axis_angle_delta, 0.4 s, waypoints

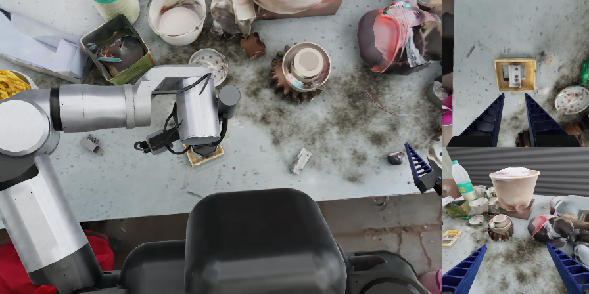R 248 -410 254, 89 38 -27, 39 -92 -2, 103. L 305 49 112, -1 8 -100, 95 31 1, 38. Camera 136 12 1024, 15 -1 -99, -7 -100 0

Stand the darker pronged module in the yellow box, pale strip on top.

left position: -0.3 5.3 -1.9; rotation: 0.16 0.31 0.94 20.2; gripper: 3.7
